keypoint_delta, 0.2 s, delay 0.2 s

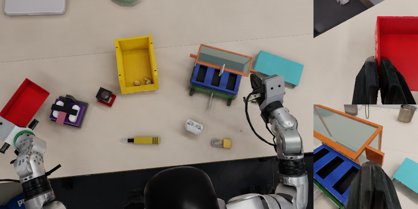R 277 803 303, -30 30 90, 95 -1 32, 0. L -429 858 164, -67 61 43, 52 -2 85, 3. Camera 930, 0 96 26, 100 0 0

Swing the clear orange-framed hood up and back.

R505495516499500500499500500 L477529492492507480499505486
